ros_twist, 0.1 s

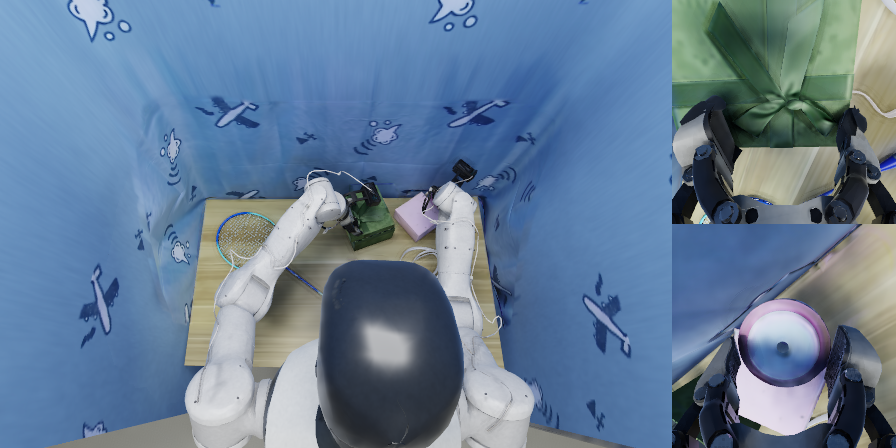R 622 -306 115, 51 -14 -85, -57 -80 -21, 76. L 519 -4 148, 16 -39 -91, -94 -35 -1, 88. Camera 54 39 1244, 38 1 -92, 2 -100 -1

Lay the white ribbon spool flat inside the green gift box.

right_twist: {linear: {x: -0.038, y: 0.214, z: 0.026}, angular: {x: 0.05, y: -0.04, z: 0.81}}
right_gripper: {position: 0.036}
left_twist: {linear: {x: 0.005, y: 0.296, z: -0.009}, angular: {x: 0.07, y: -0.03, z: 0.05}}
left_gripper: {position: 0.047}
